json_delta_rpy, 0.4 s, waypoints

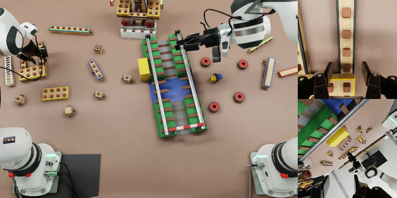R 466 -100 220, 0 93 -37, -81 21 54, 50. L 497 600 35, 0 -1 -100, 23 -97 1, 55. Camera -93 19 1035, 35 1 -94, 0 -100 -1

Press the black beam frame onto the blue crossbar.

{"right": {"position": {"x": 0.0, "y": 0.0, "z": 0.1}}, "left": {"position": {"x": -0.4, "y": -0.1, "z": -22.4}, "rotation": {"roll": 0.1, "pitch": 0.1, "yaw": 0.0}, "grip": 0.63}}
